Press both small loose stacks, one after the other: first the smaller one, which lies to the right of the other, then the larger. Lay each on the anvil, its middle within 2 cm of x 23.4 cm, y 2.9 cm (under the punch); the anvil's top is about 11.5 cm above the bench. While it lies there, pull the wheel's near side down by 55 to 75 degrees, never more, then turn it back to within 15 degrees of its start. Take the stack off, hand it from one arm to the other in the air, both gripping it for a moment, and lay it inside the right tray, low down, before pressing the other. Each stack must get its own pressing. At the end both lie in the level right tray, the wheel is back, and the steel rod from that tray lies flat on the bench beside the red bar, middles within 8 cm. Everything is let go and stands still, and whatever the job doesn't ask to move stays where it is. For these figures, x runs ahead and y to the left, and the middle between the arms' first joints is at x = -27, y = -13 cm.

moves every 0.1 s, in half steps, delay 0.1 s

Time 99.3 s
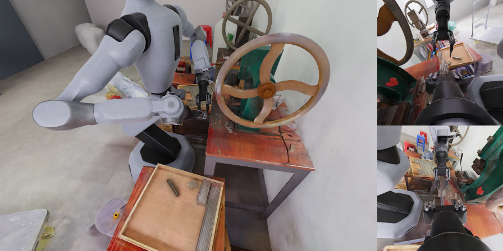C543 R511644418543568560590465475067e395587350 L519649432498557418410534526040e511583579

R517522538502500500492
R517520536502500500495
R514516530
R511512526
R507508515500500500460
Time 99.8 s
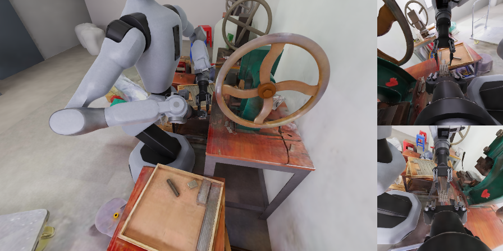C543 R515649426543567560590465475058e400595352 L519649432498557418410534526040e511583579

R503502506500500500460
R502500500500500500460
R500500500500500502461
R500500500500500502461
R500500500500500500461
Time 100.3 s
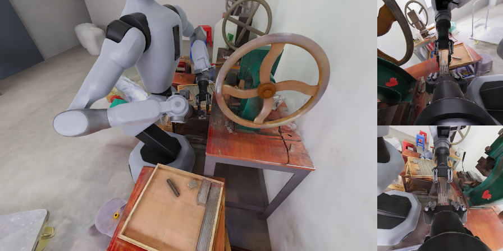C543 R516649427543567560590465475040e401596353 L519649432498557418410534526040e511583579

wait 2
L500500500500500500526
L500500500500500500526
L500500500500500500523
L502502500500500500507
hold
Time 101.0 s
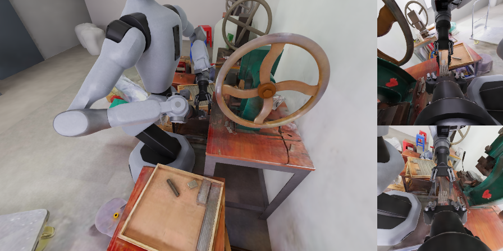C543 R516649427543567560590465475040e400595353 L518649432498557418410534526064e511581580

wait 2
R487506474503510504490 L503488526500498502500
R474510446505518507490 L505474552
R458518412506528511490 L513476585499490506500
R450522391508536513490 L521484606498482511500
R444532382508538513490 L524496620502480512508
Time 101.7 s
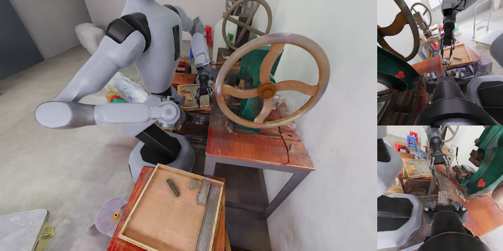C543 R510651415549566557587471459040e389587355 L521644444500555417407531520065e508566587

R448536379508538513490 L524496620502480512508
R454542378508536513490 L526494619500480512508
R458546380506534513490 L524500624501480514505
R465556382506532511490 L527504625502478514506
R469562384508528509490 L529504625502478514500e506394475
